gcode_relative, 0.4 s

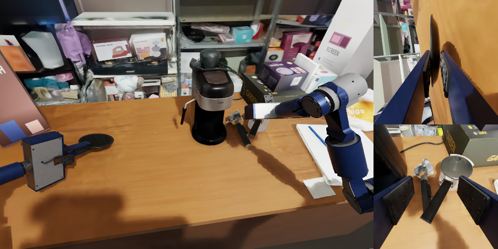R 627 -296 153, 75 -7 -66, -6 -100 4, 59. L 570 339 74, 79 -45 -42, -38 19 -91, 12. Base. Head -2 42. Camera 118 -2 557, 75 -4 -66, -5 -100 0

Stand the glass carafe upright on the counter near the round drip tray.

T1 G91 G1 X0.0 Y0.0 Z0.0 A0.0 B0.0 C0.0 S60.1
T2 G91 G1 X-22.0 Y62.6 Z-4.1 A2.6 B1.2 C6.6 S0.0
